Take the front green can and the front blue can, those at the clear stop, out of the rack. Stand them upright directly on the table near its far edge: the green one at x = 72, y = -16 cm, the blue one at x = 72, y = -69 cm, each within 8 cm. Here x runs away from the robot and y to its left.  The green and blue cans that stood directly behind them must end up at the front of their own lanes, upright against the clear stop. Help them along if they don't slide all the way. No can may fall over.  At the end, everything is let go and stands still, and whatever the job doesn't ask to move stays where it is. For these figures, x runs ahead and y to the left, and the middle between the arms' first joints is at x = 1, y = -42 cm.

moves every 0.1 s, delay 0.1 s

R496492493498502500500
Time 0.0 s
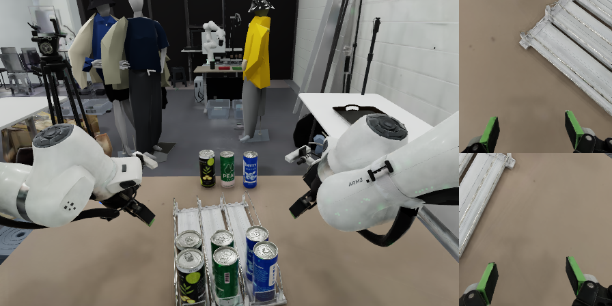C525 R550612406480584550581486557081e598506279 L441618407518587546583512445081e392506286

R492485486497505500500
R489478480496506500500
R490481480496506500500
R490485481496506500495
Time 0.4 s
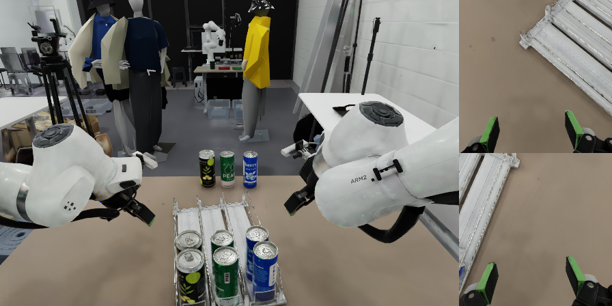C525 R546605399483587547585489551081e598507271 L441618407518587546583512445081e392506286

R489485480496506500495
R489486478496506500495
R488487477496506500500
R487490477496506500500
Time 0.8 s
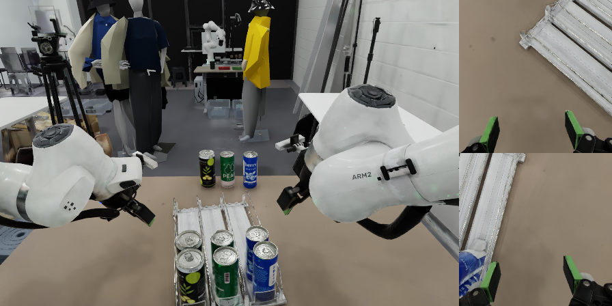C525 R541600391486589543589492544075e598508262 L441618407518587546583512445081e392506286

R486491477496505500500
R486493476496505500500
R486494475496506500500
R486496475496506500495
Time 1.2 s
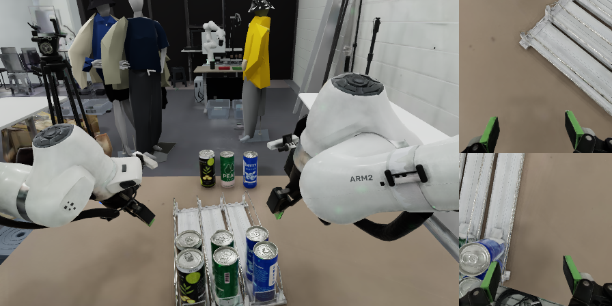C525 R535597381490592539593495537075e599510256 L441618407518587546583512445081e392506286

R486497475496506500495
R486499476496506500495
R486500476496506500500
R486500475496506501500
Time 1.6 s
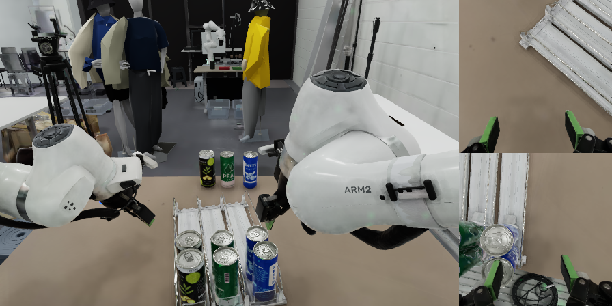C525 R529597371493594534596497529069e599512252 L441618407518587546583512445081e392506286

R486500475496506501500
R492500485497503500500
R493500488498503500500
R492501487497504501500
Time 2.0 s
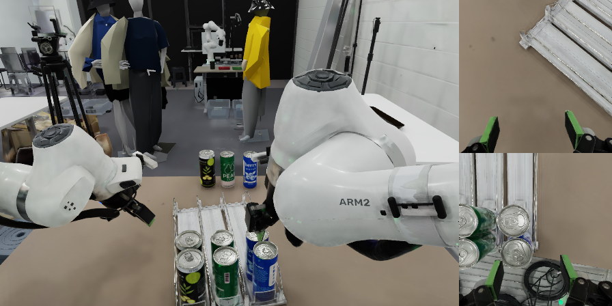C525 R525597364494595531597498524069e599513250 L441618407518587546583512445081e392506286

R490501484497503500500
R494499490
R497499494499502500495
R496500492499502500495
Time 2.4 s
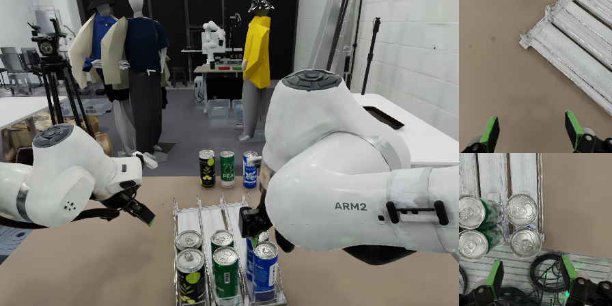C525 R522597359495596528598500520068e599513250 L441618407518587546583512445081e392506286

R495500491499502500500
R496499492
R497499494499502500500
R496500493
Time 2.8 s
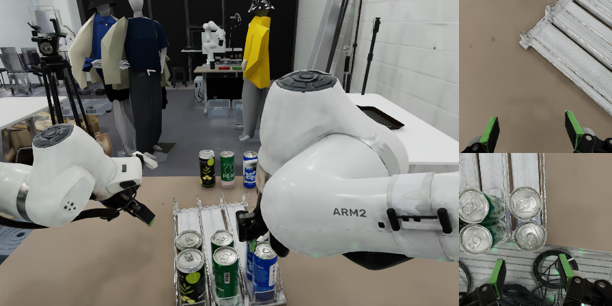C525 R520597356496596527598500518064e599514249 L441618407518587546583512445081e392506286

R496500493499501500500
R498500496
hold
hold
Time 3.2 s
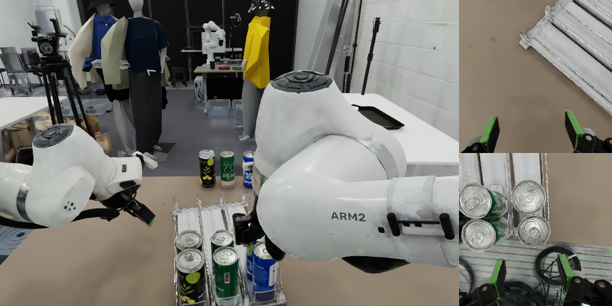C525 R519597354496596526599500517064e599514249 L441618407518587546583512445081e392506286

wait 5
R500509504
R501518508
R500525511
R500523512
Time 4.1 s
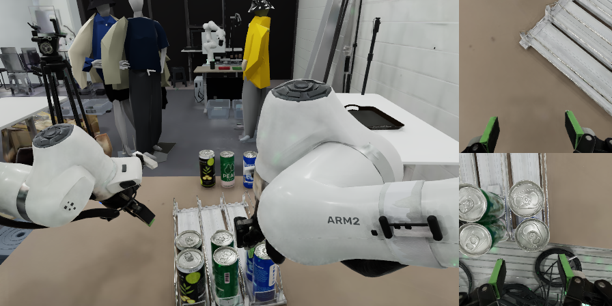C525 R520603357496597525599500516064e598513251 L441618407518587546583512445081e392506286

R500512507
R499511507
R498511508
R498515510500499500500
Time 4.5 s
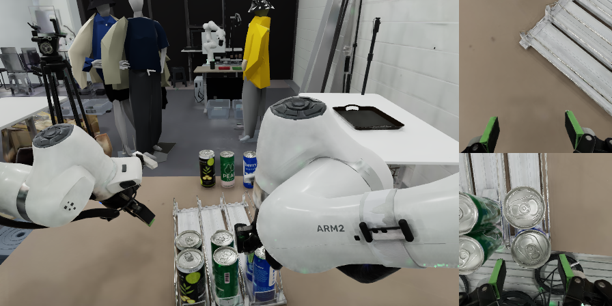C525 R520608360496597526599500517064e595511255 L441618407518587546583512445081e392506286

R499509507
R499506505
R499505504
R498507506
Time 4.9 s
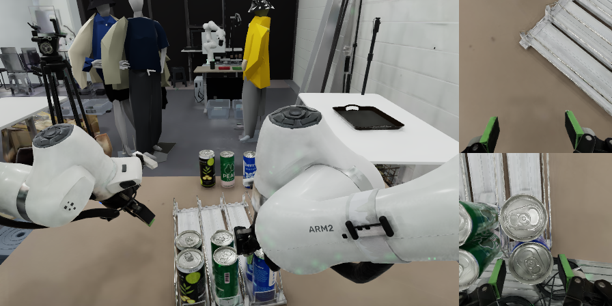C525 R520611362495597525598500517064e594510259 L441618407518587546583512445081e392506286

R498507506
R498506506
R498506505
R498505503
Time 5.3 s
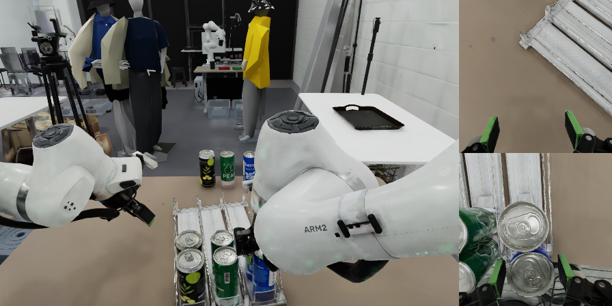C525 R519613364495597525598500517064e592509261 L441618407518587546583512445081e392506286

R499502502
hold
hold
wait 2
R499501500500500500469
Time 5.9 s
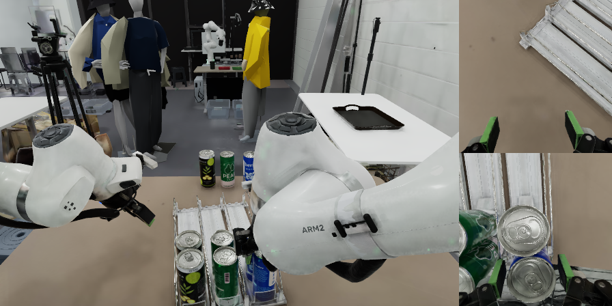C525 R519614364495597525598500517064e592509262 L441618407518587546583512445081e392506286

R499500500500500500469
R499500500500500500471
R500499500500500500479
R500491500500500500479
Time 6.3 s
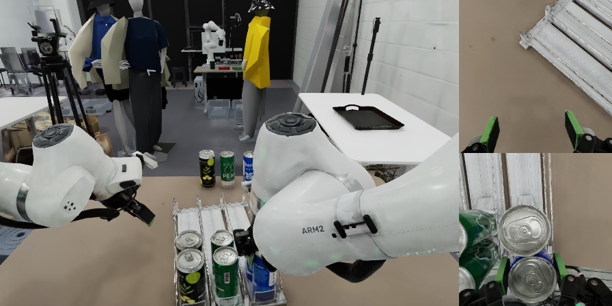C525 R519614364495597525598500517053e592509262 L441618407518587546583512445081e392506286

R500483500500500500479
R500467499
R500458498
R502462487
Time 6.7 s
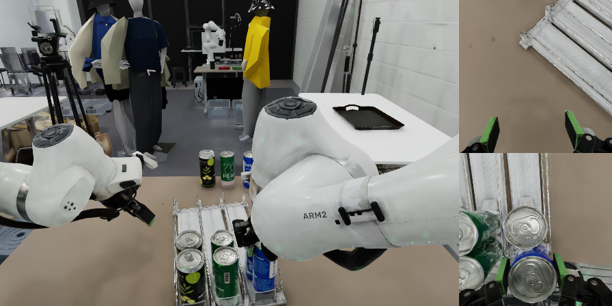C525 R519603364496596526599500517053e594510257 L441618407518587546583512445081e392506286

R504472477
R505477470
R506476471
R504466481
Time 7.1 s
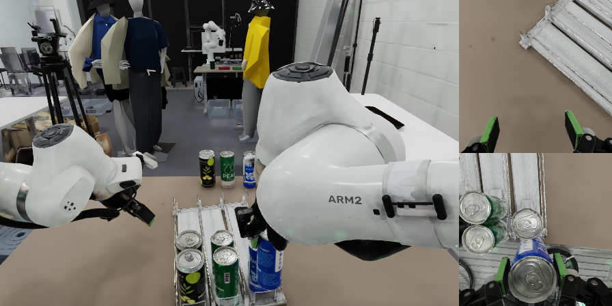C525 R521593354496597526598499517053e600514248 L441618407518587546583512445081e392506286

R502457491
R500455498
R501462499
R501481499
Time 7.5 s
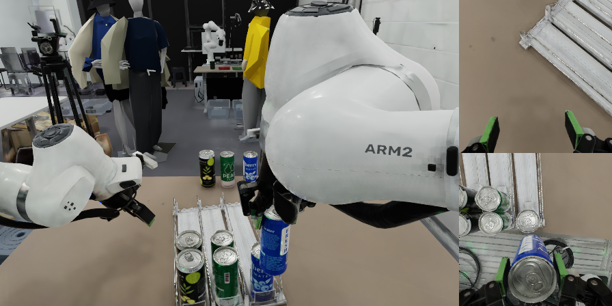C525 R521578352495597526599500517053e603516244 L441618407518587546583512445081e392506286

R501493499
hold
hold
hold
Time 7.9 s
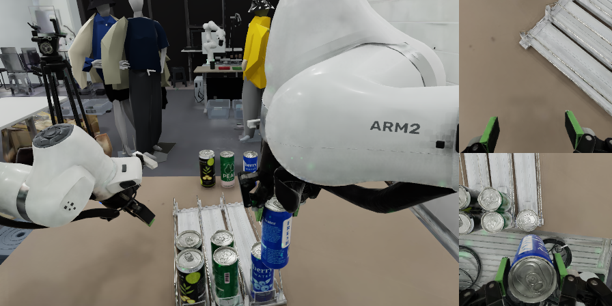C525 R521575352496597526599500517053e603516244 L441618407518587546583512445081e392506286

hold
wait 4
R504500511
R508500522
R510501531
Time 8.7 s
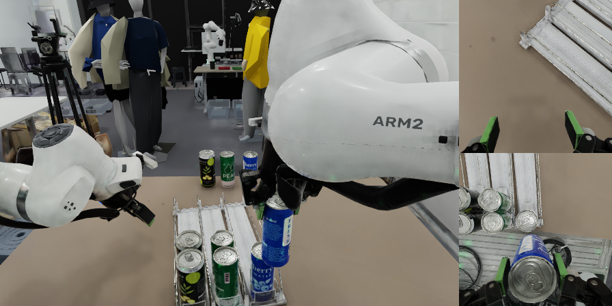C525 R523574355495597525598500517053e602515246 L441618407518587546583512445081e392506286

R508501530
R508500528
R510499528
R510501529
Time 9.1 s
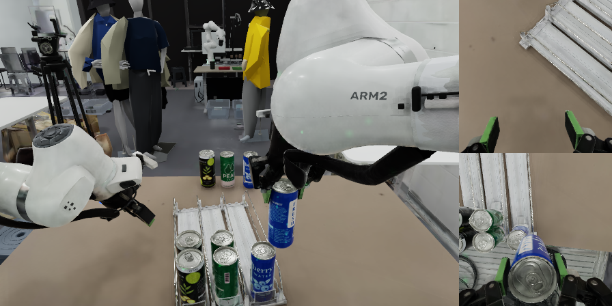C525 R527575367495597525598500517053e599512252 L441618407518587546583512445081e392506286

R509502529
R508503528
R509504528
R509505528
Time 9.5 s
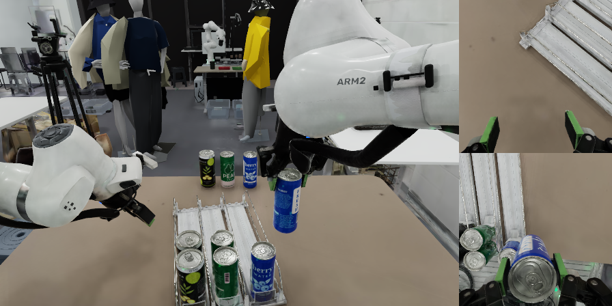C525 R532576378495597525598500517053e597510259 L441618407518587546583512445081e392506286

R509506528
R509507528
R509508528
R509509528
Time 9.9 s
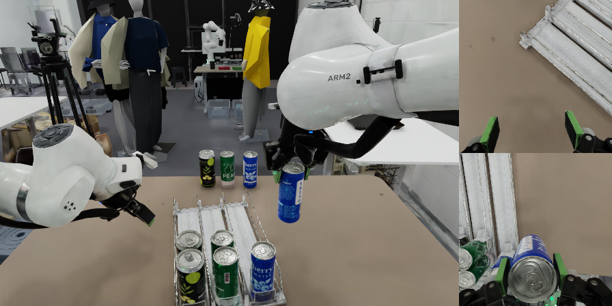C525 R536579390495597525598500517053e595507267 L441618407518587546583512445081e392506286

R508509527501500500490
R508509527 L506492494499497500500
R509509527 L512484489498494499500
R509509528 L517479484497493500500
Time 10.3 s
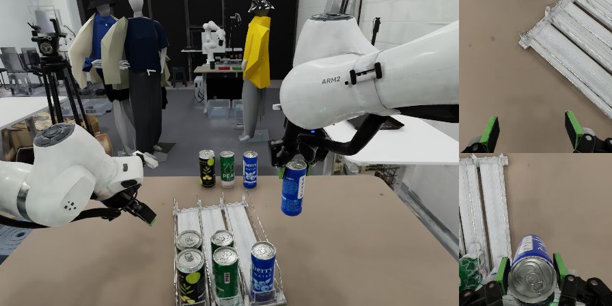C525 R540583400495596526599501517053e593506275 L443615405517587546585510448081e392506283

R509509528 L515481485497493500500
R508509527 L516485485497492500500
R508509527 L517484485497492500500
R508509527 L518485483498493500500
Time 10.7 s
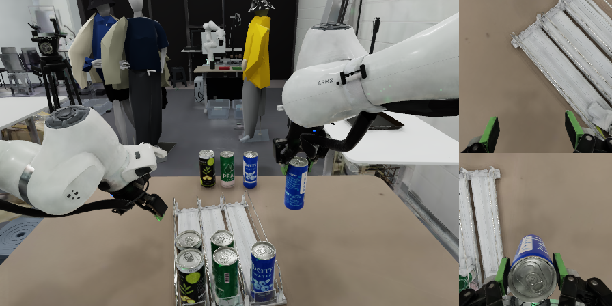C525 R544587411495596526599501517053e592506285 L451608398513589544590507458081e393507274

R509509527 L518486483498493500500
R509509527 L518490482497492500495
R509509527 L519489483497492500495
R508509528 L520490483497493500495
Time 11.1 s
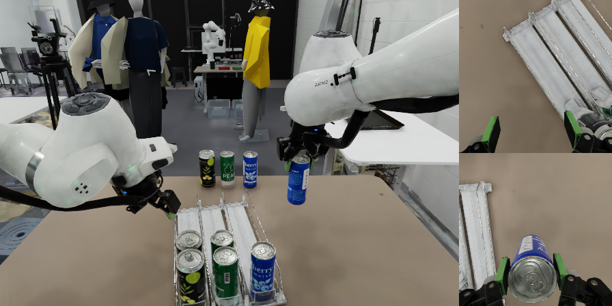C525 R548590422495596526599501517053e591506295 L459603390509590542594505467076e394509268

R508509528 L520493481497493500500
R508509527 L520495481497492500500
R509509527501500500490 L521495481498492499500
R509509527 L521496482498492499500
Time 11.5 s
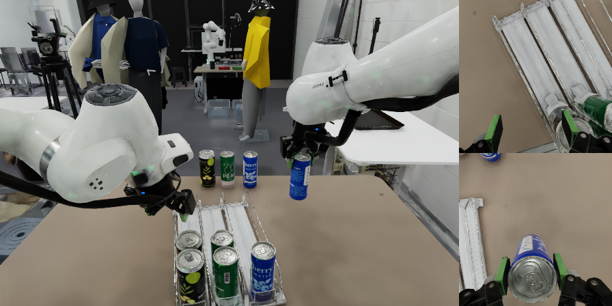C525 R552594433495596526599501517053e591508305 L468600382506592539597503478074e395509265

R509509527 L520498481497493500500
R508509527 L521499481497493500500
R508509528 L522500482497492499500
R508509528 L522501482497492500495
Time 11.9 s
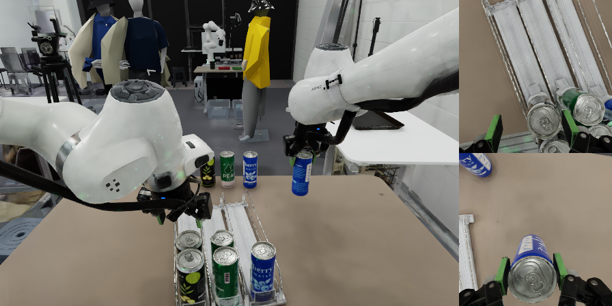C525 R557598444495596526599500517053e591511314 L476600374503593536599501489074e397510264

R508509528 L521501482497493500495
R508509527 L522500482497493500500
R509510526 L521501482497492499500
R509513525 L522501481497492499500
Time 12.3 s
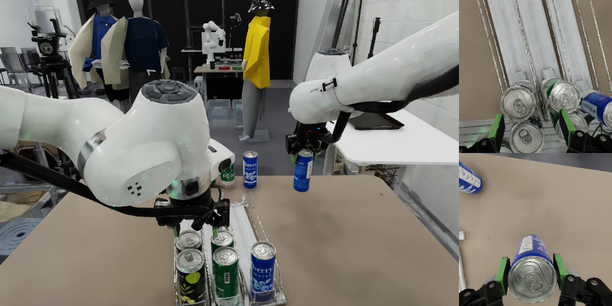C525 R561602455495596527599500517053e592516324 L485600366500595532600501500069e400510266

R508515524 L522500481497493500500
R503509514 L513500489499496500500
R502510511 L511500492499496500500
R502512508 L510501491499495500500
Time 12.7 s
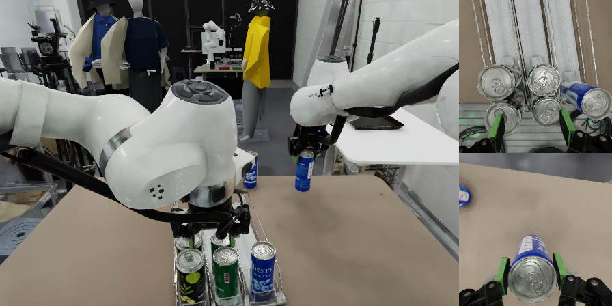C525 R563606461495596526599500517053e592520331 L491600360498596530600500508069e402509267

R503516511 L515501487498496500500
R502511509 L509499494
R500506505 L505500497499498500495
R500506502 L506501496499497500495
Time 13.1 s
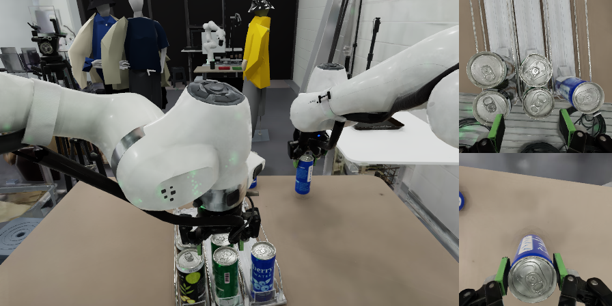C525 R564611465495596527599500517053e592522334 L495601357497596528599500512068e403509269

R500509502 L508500493
R500509503 L506500495499498500500
R500507503 L505500496
R500507503 L506500496499498500500
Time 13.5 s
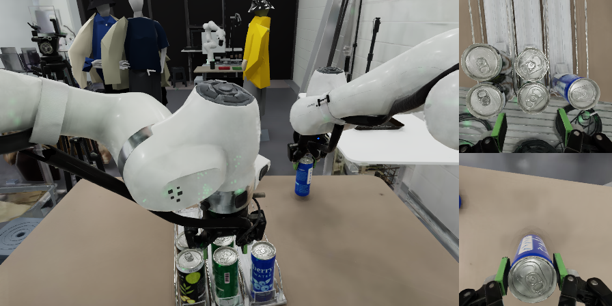C525 R564614465495596526599500517053e592523335 L498601354497596526599499514064e404509270

R501507503 L506500496
R500505503 L503500497
R500502502
hold
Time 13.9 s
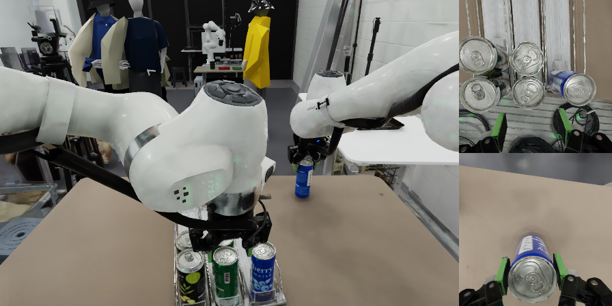C525 R565616466495596526599500517053e592524336 L500601353496597526599499516064e405509271

hold
hold
R499500500501499500522 L499507502
R499500500501500500522 L499515504
R499500499500500500522 L500521507
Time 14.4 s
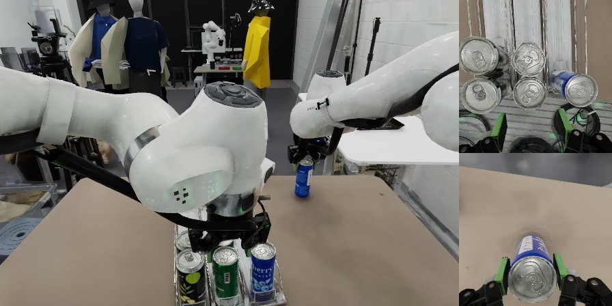C525 R565616466495596527598500517057e592524336 L499602353496597526599500516064e405509271

R500500498500500500515 L500521508
R500486498500500500506 L500517509
R501474496 L500515509
R501477495 L500510507
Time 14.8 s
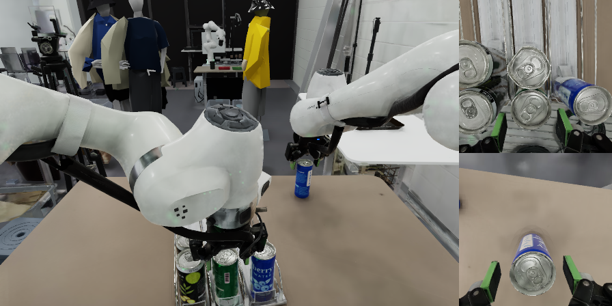C525 R565610466495596528599500517075e592523334 L499611357496597526599500516064e407508276

R500484496 L500507505
R500489499 L500505503
R500485498 L500505503
R499486496 L500505504
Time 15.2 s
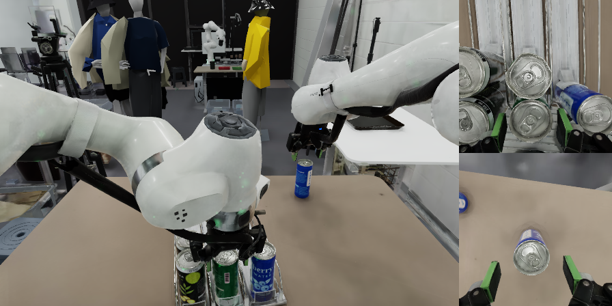C525 R565604464495596527599500517075e592521332 L498613358496597526599500516064e408508278

R499491497 L500504503
R500493499 L501504502
R500493499 L501503502
R500493498 L501503502
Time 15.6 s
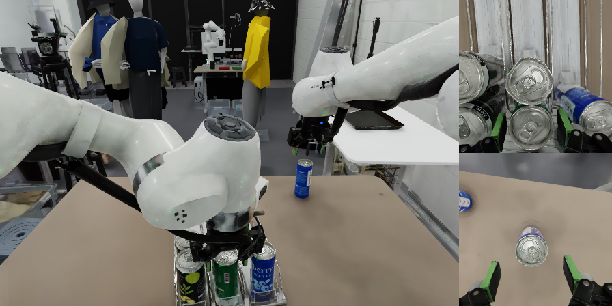C525 R565600464495596527599500517075e592519330 L498614359496597526599500516064e408508280

R499493498 L500503502
R499493499 L501503501
R499496499 L501502501
hold
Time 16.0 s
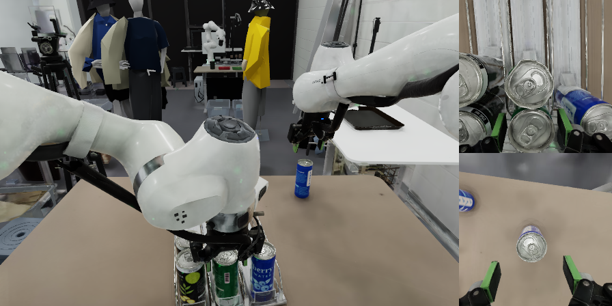C525 R565598463495596527599500517075e592519329 L498614360496597526599500516064e408508280

hold
hold
hold
hold
hold
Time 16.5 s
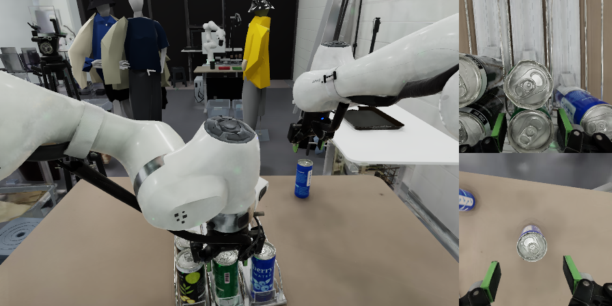C525 R565598463495596527599500517075e592519329 L498615360496597526599500516064e408508281

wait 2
L500500500500500500469
L500500500500500500469
L500499500500500500472
L500499500500500500481
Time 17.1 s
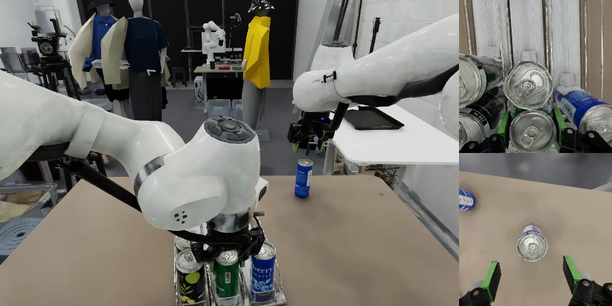C525 R565598463495596527598500517075e592519329 L498615360496597526599500516053e408508280

L500491500500500500481
L500483500500500500481
L500467499
L499457498
L501462487
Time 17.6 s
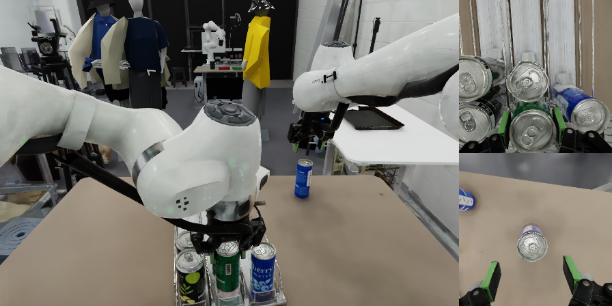C525 R565598463495596527598500517075e592519329 L499604360496596526599499516053e406508276

L503471477
L503478471
L503475473
L501464482
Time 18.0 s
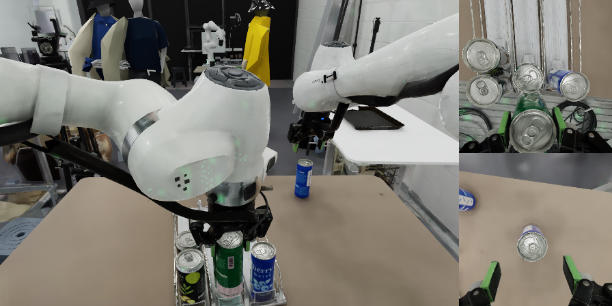C525 R565598463495596527598500517075e592519329 L500593349496596526599500516053e404509268

L501456491
L499455499
L499462499
L499481499
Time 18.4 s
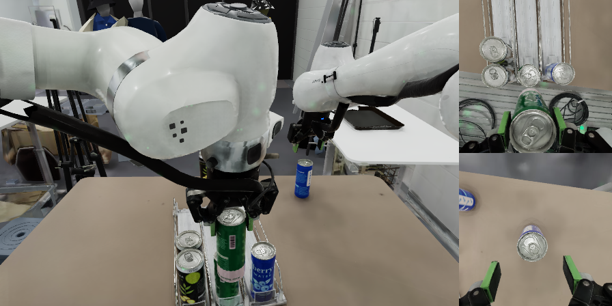C525 R565598463495596527598500517075e592519329 L501577347496596526599499516053e402510265

L499493499
hold
hold
L500497500
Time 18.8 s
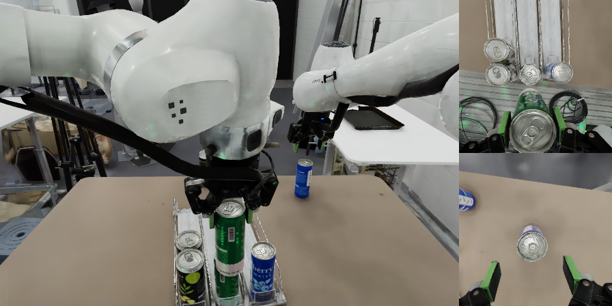C525 R565598463495596527598500517075e592519329 L500576347496597526599500516053e402510265

L499498499
hold
hold
hold
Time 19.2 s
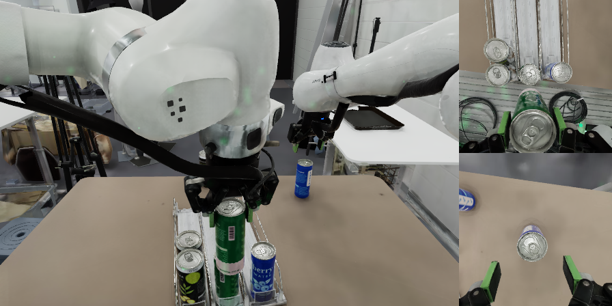C525 R565598463495596527598500517075e592519329 L500575347496597526599500516053e401510265

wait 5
L494500510
L489500520
L485500528
L487501528
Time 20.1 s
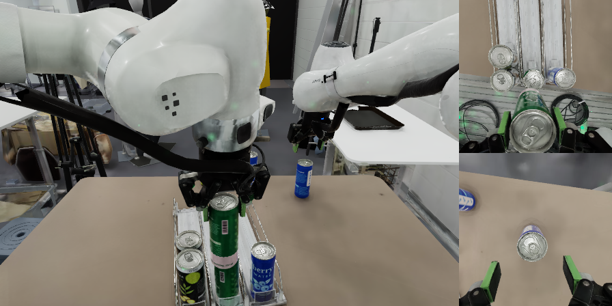C525 R565598463495596527598500517075e592519329 L496575354496597525599500516053e401510266

L487501526
L486500527
L486500527
L487500526
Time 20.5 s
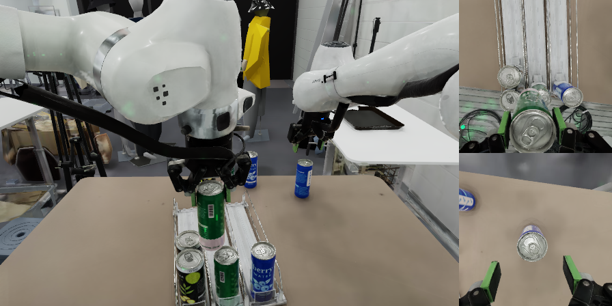C525 R565598463495596527598500517075e592519329 L490575365496597526599500516053e402509268

L487501526
L487501527
L486501527
L487500527
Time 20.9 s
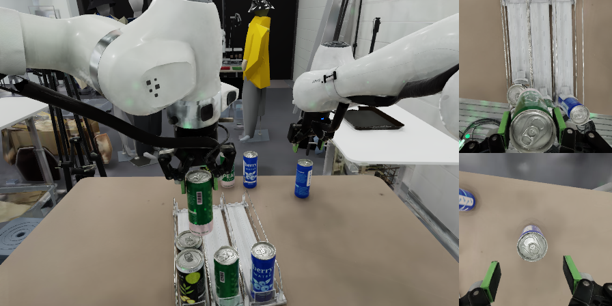C525 R565598463495596527598500517075e592519329 L484575375496597525599500516053e402508272

L487500527
L487500527
L487502527
L487503527
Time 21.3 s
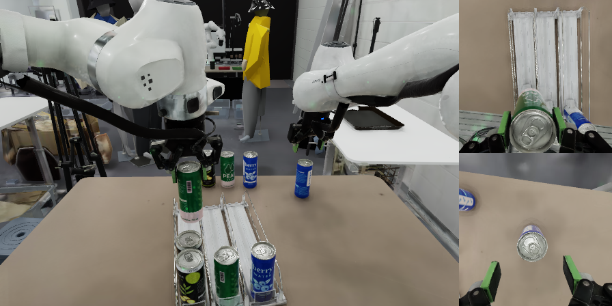C525 R565598463495596527598500517075e592519329 L477576386496597525599500516053e402507277

L487504526
L487505527
L487505527
L488506527
